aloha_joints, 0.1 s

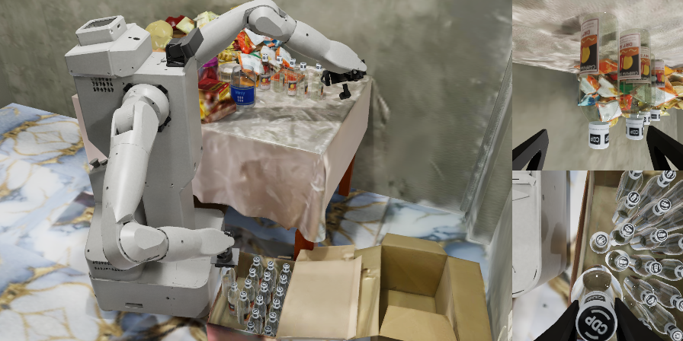R joints -24 -71 78 115 -11 -23 29, 276 -222 370, 0 41 -91, 100 0 0, 29. L joints -53 180 -10 -68 44 37 91, 639 451 871, -45 74 -50, -85 -53 -1, 79. Camera 525 -1473 1678, -9 82 -56, 99 11 0
[-0.920, 3.150, -0.183, -1.181, 0.773, 0.637, 1.597, 0.88, -0.413, -1.246, 1.362, 2.001, -0.183, -0.402, 0.511, 0.32]

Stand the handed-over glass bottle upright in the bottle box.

[-0.936, 3.129, -0.180, -1.202, 0.777, 0.652, 1.568, 0.89, -0.391, -1.195, 1.385, 1.916, -0.160, -0.366, 0.493, 0.00]
